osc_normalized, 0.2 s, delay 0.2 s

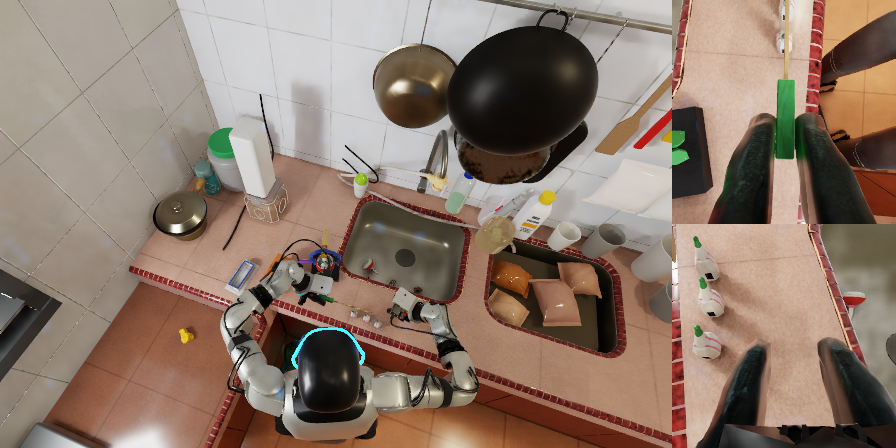R 279 -204 54, 47 56 -68, 83 -54 13, 29. L 289 17 96, -12 -55 -83, -96 28 -5, 10. Camera -105 -2 1131, 54 -2 -84, -1 -100 2

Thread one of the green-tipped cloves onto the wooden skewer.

[-0.080, 0.028, -0.018, 0.034, 0.025, 0.012, 0.24, 0.000, 0.000, 0.000, 0.000, 0.000, 0.000, 1.00]
